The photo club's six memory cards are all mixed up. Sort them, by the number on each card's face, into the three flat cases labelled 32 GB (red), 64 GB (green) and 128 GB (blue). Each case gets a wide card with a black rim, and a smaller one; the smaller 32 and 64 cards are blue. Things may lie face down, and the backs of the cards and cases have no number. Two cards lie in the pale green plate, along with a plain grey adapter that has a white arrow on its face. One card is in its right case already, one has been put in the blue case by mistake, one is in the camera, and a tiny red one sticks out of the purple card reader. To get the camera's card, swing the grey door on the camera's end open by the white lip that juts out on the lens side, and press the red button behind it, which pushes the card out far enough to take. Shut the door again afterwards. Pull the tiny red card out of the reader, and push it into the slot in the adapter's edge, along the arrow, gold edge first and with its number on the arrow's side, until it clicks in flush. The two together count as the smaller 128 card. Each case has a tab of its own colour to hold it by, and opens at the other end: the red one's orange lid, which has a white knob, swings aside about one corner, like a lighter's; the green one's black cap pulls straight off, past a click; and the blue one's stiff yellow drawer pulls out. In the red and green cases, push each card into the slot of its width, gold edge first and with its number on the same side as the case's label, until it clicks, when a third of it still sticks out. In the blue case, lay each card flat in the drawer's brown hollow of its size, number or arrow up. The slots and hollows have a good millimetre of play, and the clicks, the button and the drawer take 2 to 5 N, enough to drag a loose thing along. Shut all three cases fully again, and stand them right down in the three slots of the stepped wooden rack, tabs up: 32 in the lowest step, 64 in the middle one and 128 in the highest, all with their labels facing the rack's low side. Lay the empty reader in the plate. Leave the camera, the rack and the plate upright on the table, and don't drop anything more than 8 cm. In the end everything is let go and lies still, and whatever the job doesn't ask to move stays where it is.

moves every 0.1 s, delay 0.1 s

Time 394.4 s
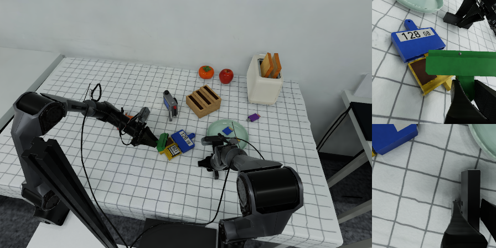C552 R533688347496594533600500510031 L476676364579555473494463407020

R500487499
R500474498
R500470497500500500517
R500472496500500501517
R498478501501501503509
R496482506503501505500
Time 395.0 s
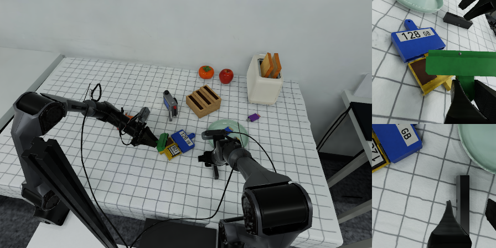C552 R532678348495594535600502510047 L476676364579555473494463407020

R494481516507502508500
R492479522510503511500
R491477531514505513500
R492476538518508514500
R496478542519511512500
